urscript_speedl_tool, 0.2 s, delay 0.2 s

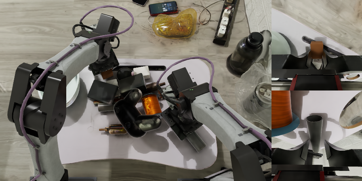R 132 812 192, -3 100 5, 81 0 58, 58. L -150 812 419, -17 92 34, 91 1 42, 40. Camera 833, -4 92 38, 100 5 0

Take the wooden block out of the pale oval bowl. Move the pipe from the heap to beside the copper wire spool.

speedl(in_tool([0.000, 0.000, 0.000, 0.00, 0.00, 0.00]), a=5) # right
rq_move(84) # right
speedl(in_tool([0.000, -0.004, 0.001, 0.02, 0.00, -0.01]), a=5) # left
rq_move(86) # left
